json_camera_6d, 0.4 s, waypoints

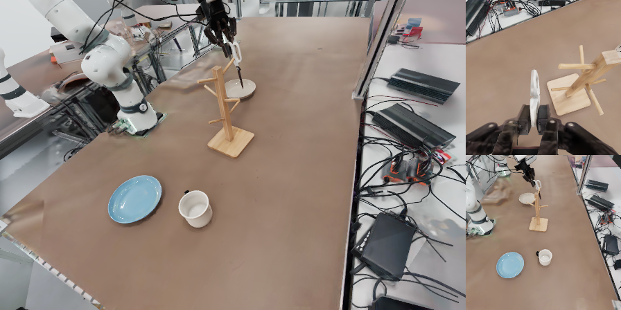R -11 -391 767, 39 83 41, -77 53 -35, 6. Camera 644, -12 -65 -75
{"arm": {"position": [-0.011, -0.391, 0.767], "rotation": [0.505, 0.177, -0.845, -0.771, 0.533, -0.349], "gripper": 0.006}}

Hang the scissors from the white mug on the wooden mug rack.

{"arm": {"position": [-0.011, -0.356, 0.747], "rotation": [0.488, -0.077, -0.869, -0.663, 0.614, -0.427], "gripper": 0.000}}
